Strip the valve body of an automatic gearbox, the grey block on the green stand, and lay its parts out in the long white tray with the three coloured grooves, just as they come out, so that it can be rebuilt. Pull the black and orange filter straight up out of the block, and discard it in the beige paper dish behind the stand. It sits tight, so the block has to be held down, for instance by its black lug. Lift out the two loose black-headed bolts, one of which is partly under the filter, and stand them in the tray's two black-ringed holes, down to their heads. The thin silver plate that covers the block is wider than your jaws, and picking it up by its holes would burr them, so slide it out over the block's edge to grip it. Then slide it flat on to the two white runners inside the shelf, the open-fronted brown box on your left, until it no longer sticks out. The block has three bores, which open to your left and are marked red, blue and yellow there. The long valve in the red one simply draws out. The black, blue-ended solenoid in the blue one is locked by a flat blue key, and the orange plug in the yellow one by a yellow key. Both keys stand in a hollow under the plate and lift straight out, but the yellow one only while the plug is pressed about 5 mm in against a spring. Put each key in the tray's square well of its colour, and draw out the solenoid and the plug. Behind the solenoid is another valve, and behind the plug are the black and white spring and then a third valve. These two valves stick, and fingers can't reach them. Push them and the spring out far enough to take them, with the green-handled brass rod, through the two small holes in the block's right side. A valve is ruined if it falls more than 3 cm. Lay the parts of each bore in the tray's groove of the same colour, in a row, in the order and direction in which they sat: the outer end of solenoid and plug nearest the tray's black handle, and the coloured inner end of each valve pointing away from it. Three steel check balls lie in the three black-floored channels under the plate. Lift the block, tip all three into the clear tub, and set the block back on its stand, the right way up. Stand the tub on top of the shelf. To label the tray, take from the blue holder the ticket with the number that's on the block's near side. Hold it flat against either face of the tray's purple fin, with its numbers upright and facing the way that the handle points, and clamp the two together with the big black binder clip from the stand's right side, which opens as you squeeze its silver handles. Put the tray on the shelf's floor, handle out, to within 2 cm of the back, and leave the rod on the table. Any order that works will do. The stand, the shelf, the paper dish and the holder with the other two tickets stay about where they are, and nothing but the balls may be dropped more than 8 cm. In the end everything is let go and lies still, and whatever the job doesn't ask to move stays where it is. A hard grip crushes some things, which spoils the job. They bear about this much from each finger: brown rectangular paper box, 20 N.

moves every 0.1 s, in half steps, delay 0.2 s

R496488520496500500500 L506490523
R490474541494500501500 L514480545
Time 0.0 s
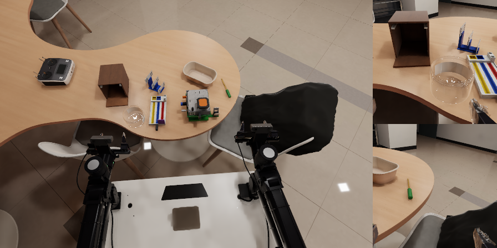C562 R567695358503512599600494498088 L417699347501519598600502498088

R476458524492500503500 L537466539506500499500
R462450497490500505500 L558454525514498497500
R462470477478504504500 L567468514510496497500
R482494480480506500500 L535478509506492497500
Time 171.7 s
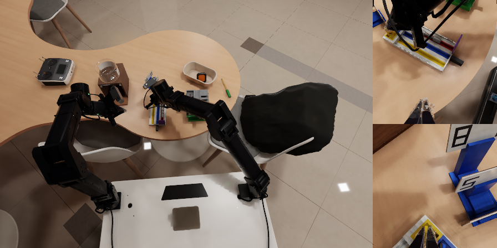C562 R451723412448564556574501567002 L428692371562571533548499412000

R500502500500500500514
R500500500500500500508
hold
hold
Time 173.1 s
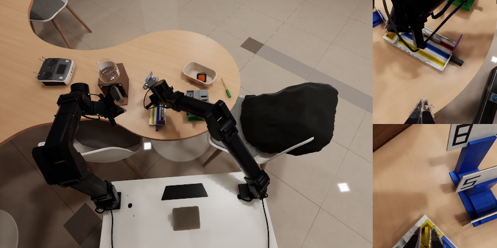C562 R451724412448565556574501567009 L428691371562571533548499412000

R543426486502486502500 L544408498499508508500
R555428487504480502500 L562430507499510510500
R565442489504478502500 L565464516497510512500
R563452485502474500500 L564484523497510514500
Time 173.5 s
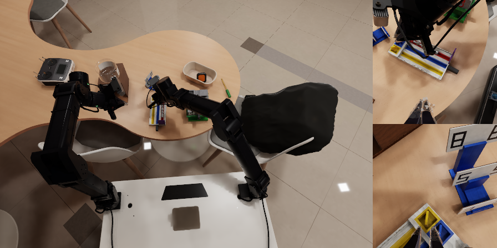C562 R460713409443565551567501574009 L437675373561573531541505409000

R539464489502482500500 L539492515497504508500
R537464485502480502500 L541496519499504508514
R546464480502476502500 L552500528499508512505
R562456481502474502500 L569502534501512514500
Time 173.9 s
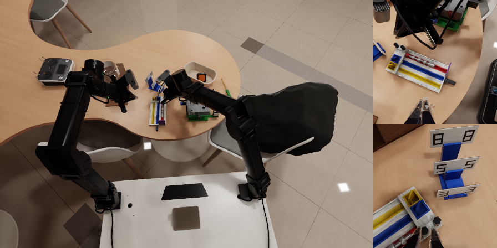C562 R469707407437565543558502582009 L446673377557577527535507407005

R545464492504484500500 L544502520501506510500
R544474484502480500500 L540508521501504510506
R552480476500474500500 L550510530501508510506
R566474475500470502500 L565516534501510512505
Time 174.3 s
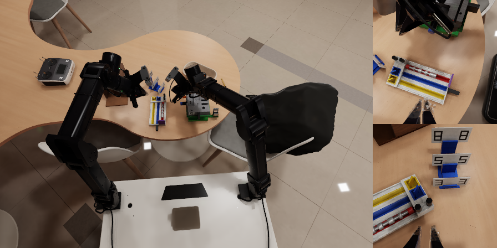C562 R478703406433564538550501587009 L455674381554581525530510405002

R549478488502480502500 L542512520499506510500
R546488480502478500500 L536516521501506508505
R553494472500472500500 L544526528501506510505
R570492474500468502500 L555538533501510512500
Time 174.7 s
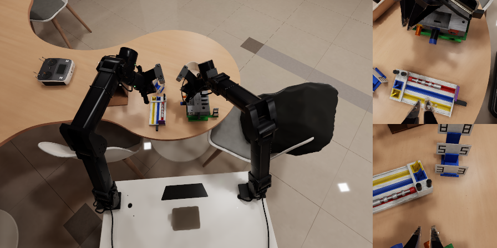C562 R489700404428564528537501593009 L464676386550584522522512403005

R552492484502478502500 L540526521501506508500
R546496480502478502505 L530528521503504508500
R550498474502472504505 L534536527503506508500
R568502474500468504500 L545552532503508508505
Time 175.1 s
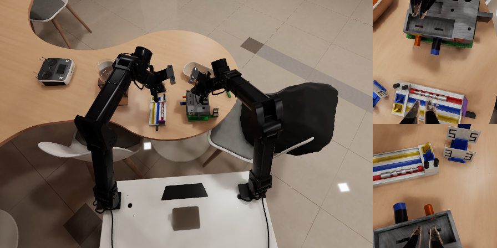C562 R500700401425564518524501597010 L472683391546587519517513402006

R548502482500478502500 L533538519501506506500
R536510477498480502500 L528534522503506506508
R534508477500478504500 L534540527505506506506
R544508480498478504500 L536554527503506508500
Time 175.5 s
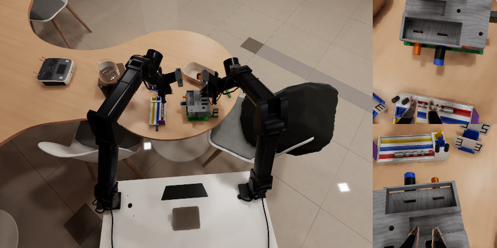C562 R512701398423563507509500600013 L480692396543589518511514402014

R533506485498486502500 L527538516503506506500
R517500483498488504500 L521524518506504504505
R509498487498488506500 L520520520506504502505
R511498489498490506500 L520526520
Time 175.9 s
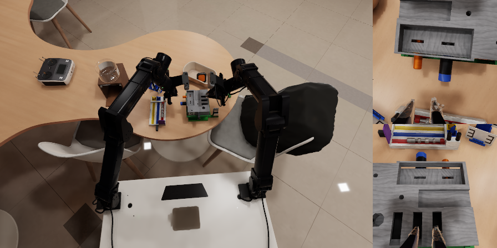C562 R519703397423563502502499600013 L484700399540590516507515401017

R511500489496494504500 L519524512502504504500
R507496489498494504500 L515514509
R503496492498496504500 L510508505
R499496492496498504500 L508508505
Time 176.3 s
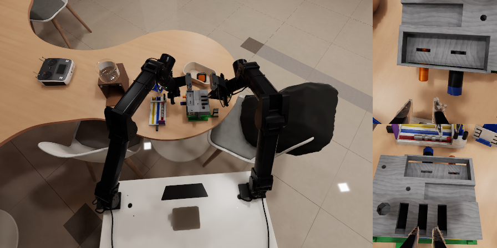C562 R522704396422563499498499600013 L487705402538591516505516401020

R497494494496498504500 L507508507
R495494494496500504500 L509510507502502502500
R495496494 L511510507
R497496494 L510510503
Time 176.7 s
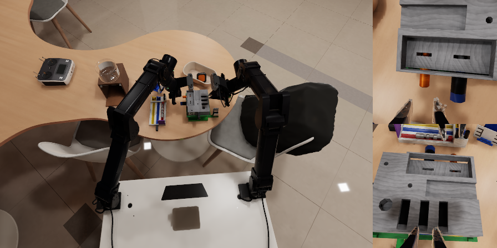C562 R522704396422563498497499600013 L489707403538591516504516401020

R496494496 L506506501
R496496496
hold
hold
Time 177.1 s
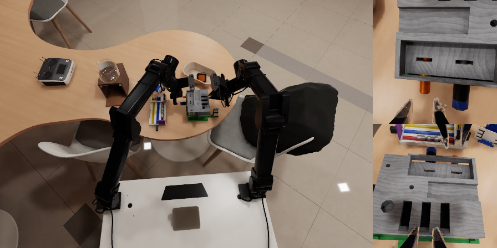C562 R521703396422562498497501600013 L489708403538591516504516401020

hold
hold
hold
hold
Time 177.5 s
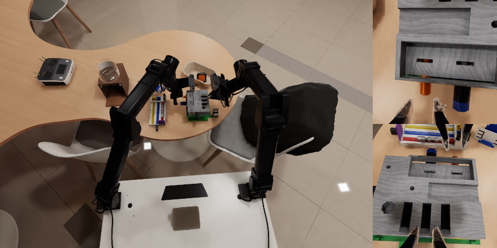C562 R521703395422562497497501600013 L490708403538591517504517401020

R492508499 L506508502500502502500
R484514499 L510514505
R482516500 L508520501
R488514503 L506518501
R494514503 L506514504
R496514502 L508514505
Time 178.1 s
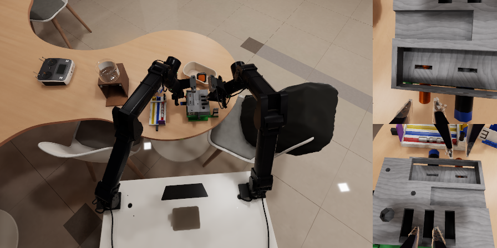C562 R518706395421562497497502600013 L491711403537592516503516401020

R498510502 L506510502
R500510504 L506510502
R500514504 L506514502
R502514504 L504510502
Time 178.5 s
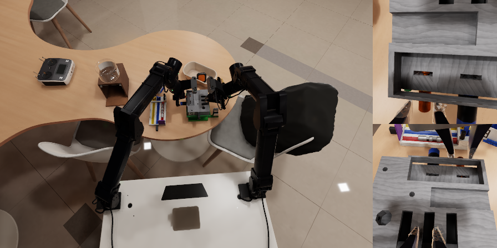C562 R517707395421561497497501600013 L492713404537592516502516401020

R502512502 L502504502
R504512502
R504512502
R504512502
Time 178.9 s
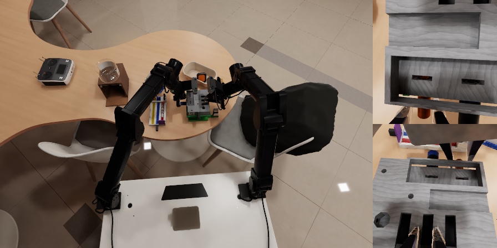C562 R517707395420560497497501600013 L493714404537592516502516401020

R504512502 L500502500500500500495
R504512502 L500500500500500500495
R504512502 L500500500500500500494
R504512502 L500500500500500500494
R506510502 L500498500500500500495
R504510502 L500498500500500498495
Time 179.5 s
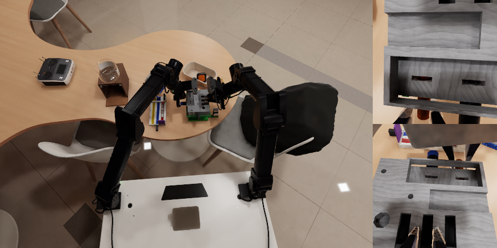C562 R517707395420560497497501600013 L493714404537592516502516401012

R504508500 L500500500500500500495
R504508500 L500500500500500500495
R504508502 L500500500500500500507
R504508500 L500500500
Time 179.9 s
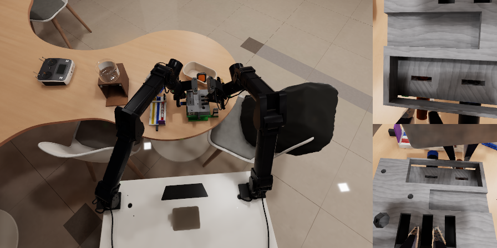C562 R517707395420560497497501600014 L493714404537592516502516401011

R504508500
R504508502
R504508500
R504506500
R504508500
R504508500
R504506500
R504506500
R504508500
R504508500
R504508500
R504508500
R504508500
R504508500 L492500501
R504508500 L484498501
R504508500 L476498498
R504508500 L470500497
